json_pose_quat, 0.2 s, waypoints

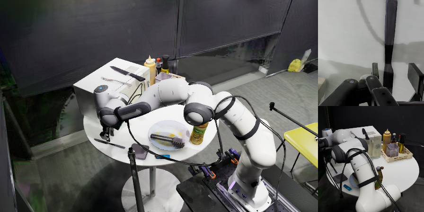R 562 507 61, 1 -1 -100, -65 76 -2, 43. Camera -372 732 1031, 67 -39 -63, -50 -86 0
{"arm": {"position": [0.562, 0.507, 0.061], "rotation": [0.005, -0.346, 0.938, -0.007], "gripper": 0.043}}

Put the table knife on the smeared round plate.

{"arm": {"position": [0.561, 0.511, 0.058], "rotation": [0.007, -0.347, 0.938, 0.001], "gripper": 0.042}}
